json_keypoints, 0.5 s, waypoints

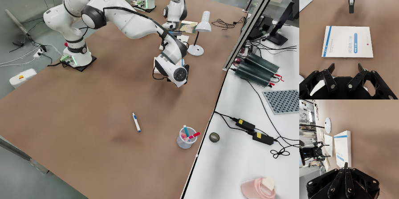R 627 -352 71, -35 65 -68, 28 -61 -74, 0. L 537 -116 46, 18 -39 -90, -90 -44 1, 88. Camera 861 -1163 862, -24 54 -80, 88 47 6
{"right": {"points": [668.7, -429.6, 152.0, 623.8, -345.6, 78.3, 629.5, -358.0, 63.4]}, "left": {"points": [515.6, -69.4, 154.2, 488.7, -139.6, 46.3, 585.6, -92.5, 45.3]}}

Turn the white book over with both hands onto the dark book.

{"right": {"points": [680.5, -426.9, 147.3, 638.4, -338.3, 77.5, 643.9, -350.1, 62.1]}, "left": {"points": [514.5, -69.0, 158.0, 486.6, -137.8, 49.3, 584.5, -91.4, 48.8]}}
